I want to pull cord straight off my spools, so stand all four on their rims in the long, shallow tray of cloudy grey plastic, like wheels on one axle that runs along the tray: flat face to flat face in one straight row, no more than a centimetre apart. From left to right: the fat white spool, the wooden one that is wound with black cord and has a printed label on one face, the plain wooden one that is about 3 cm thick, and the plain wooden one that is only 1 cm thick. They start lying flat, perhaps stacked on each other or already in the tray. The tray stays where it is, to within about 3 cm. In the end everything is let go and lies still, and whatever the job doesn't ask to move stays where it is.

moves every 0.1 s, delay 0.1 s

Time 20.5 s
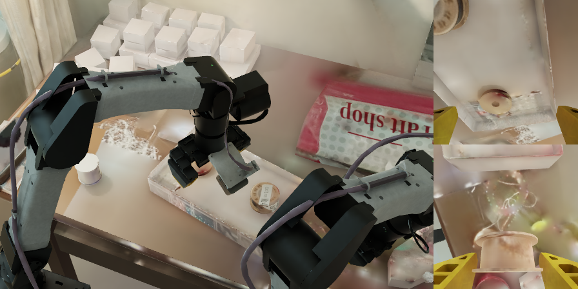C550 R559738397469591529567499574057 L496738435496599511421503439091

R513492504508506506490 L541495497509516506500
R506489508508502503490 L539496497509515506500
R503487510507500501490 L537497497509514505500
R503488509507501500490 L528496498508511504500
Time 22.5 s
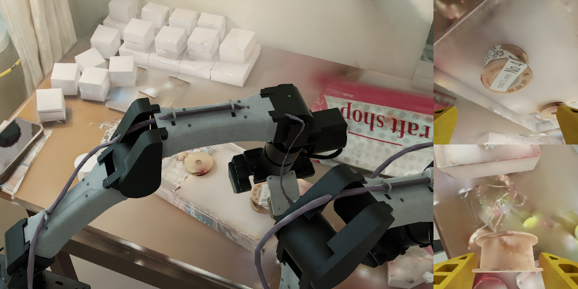C550 R564736397464585538574501568057 L523740430489595528404497471091

hold
hold
hold
hold
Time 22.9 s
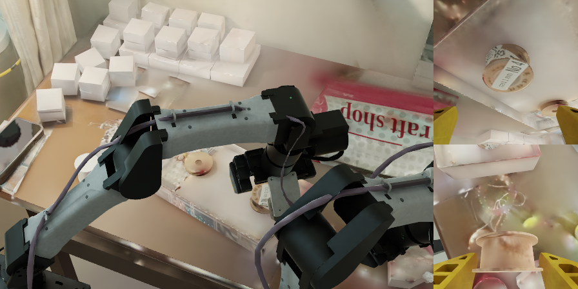C550 R564736397464585538574501568057 L523740430489595530404497472091

hold
L498511499
L497519497
L493522495
L492513495
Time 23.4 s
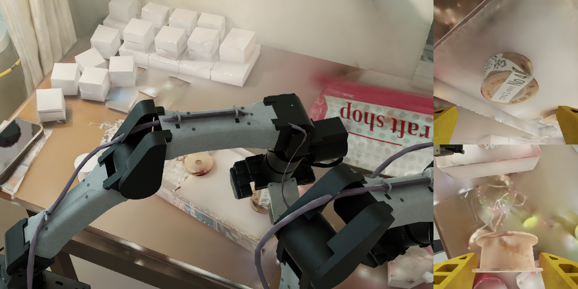C550 R564736397464585538574501568057 L523746430488595529404496472091

L496505496
L497500497
L499496498500499497500
L499495498500499497500
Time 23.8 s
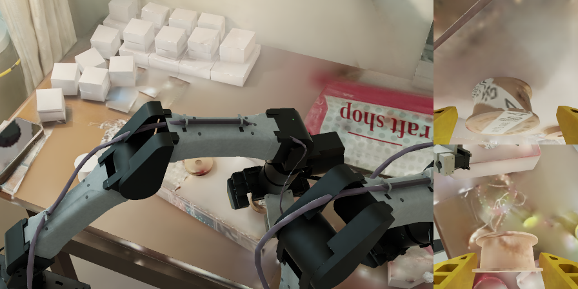C550 R564736397464585538574501568057 L522753429486595529404494472091

L499496498500499497500
L499498498
L498497498
L498496498
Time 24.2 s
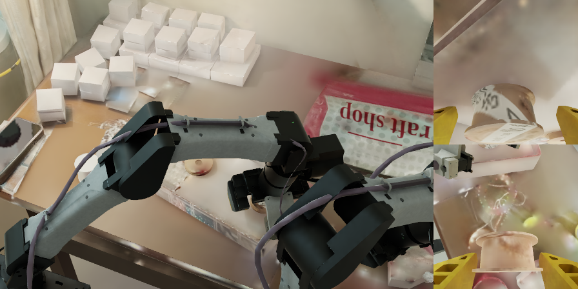C550 R564736397464585538574501568057 L522754429486595529404494472091

L498494498
L498492498
L499492498
L499492498
L499492498
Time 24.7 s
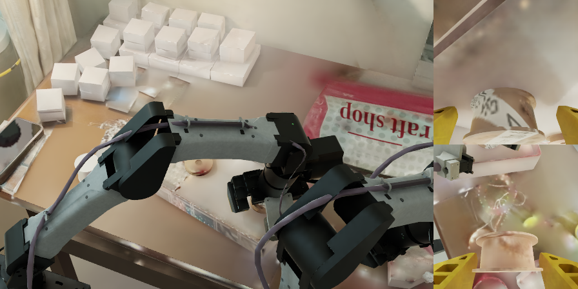C550 R564736397464585538574501568057 L522755429486595529404494472091

L500492498
L501493499
L501495500
L500498500
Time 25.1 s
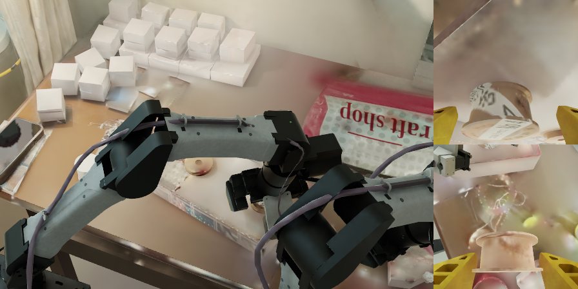C550 R564736397464585538574501568057 L522753429487595529404496472091

hold
hold
hold
hold
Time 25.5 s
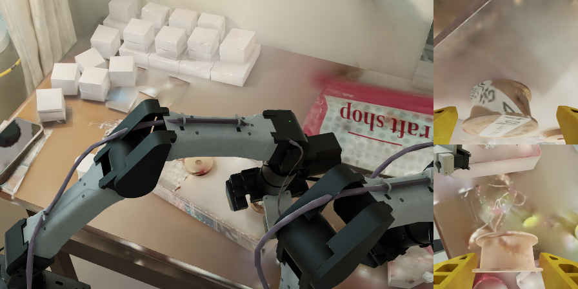C550 R564736397464585538574501568057 L521753429487595529404496472091

L501500500500501500460
L500500500500501500460
L500500500500500500473
L500500500500500500486
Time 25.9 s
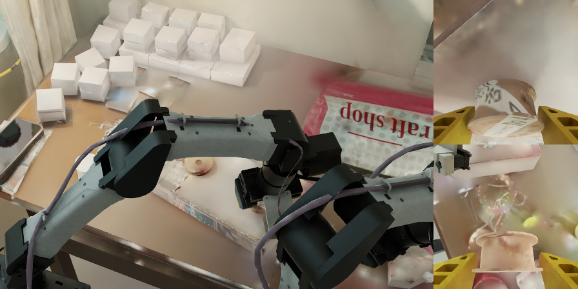C550 R564736397464585538574501568057 L522753429488595529404496472056

L500500500500500500486
L500500500500501500487
hold
hold
hold
